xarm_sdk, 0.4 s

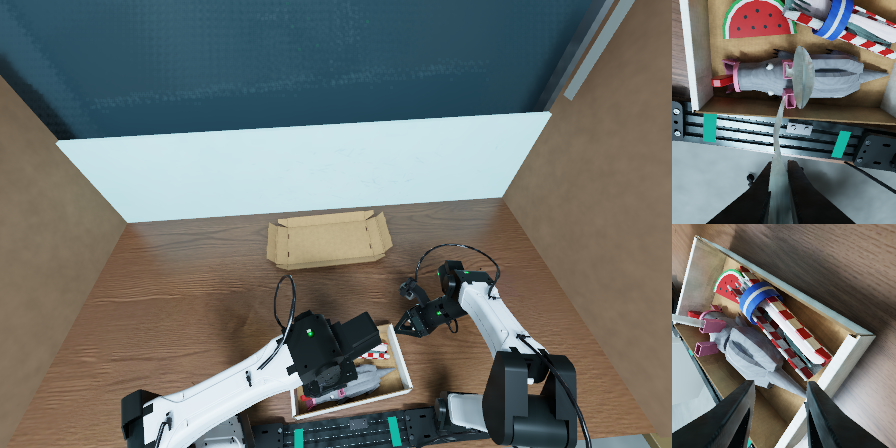R 207 -167 134, 0 69 -72, 47 -64 -61, 29. L 86 21 215, 1 -7 -100, 21 -98 7, 7. Camera -45 9 872, 65 -4 -76, -8 -100 -2
right.set_servo_cartesian([207.0, -167.4, 134.3, -139.9, -18.9, 21.4])
right.set_gripper_position(270)
left.set_servo_cartesian([86.2, 21.2, 214.6, 176.1, 0.4, 12.1])
left.set_gripper_position(66)

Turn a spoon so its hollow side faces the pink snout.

right.set_servo_cartesian([206.9, -167.3, 134.2, -140.0, -19.0, 21.4])
right.set_gripper_position(261)
left.set_servo_cartesian([81.4, 12.7, 207.4, 177.8, 0.7, 11.0])
left.set_gripper_position(0)
